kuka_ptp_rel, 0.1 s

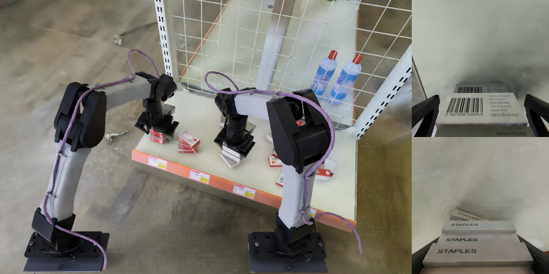R joints 24 109 72 -54 0 57, 300 -175 41, -3 -1 -100, -54 -84 3, 67. L joints -29 135 108 -64 0 -10, 392 91 21, -2 1 -100, -33 -94 0, 89. Camera -196 -80 789, 60 0 -80, 0 -100 0

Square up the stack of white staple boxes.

R: PTP_REL {A1 0.47, A2 -0.05, A3 -0.66, A4 1.12, A5 0.16, A6 7.42}
R: GRIP(62.0)
L: PTP_REL {A1 0.03, A2 0.04, A3 0.08, A4 -0.04, A5 0.00, A6 0.03}
L: GRIP(89.6)
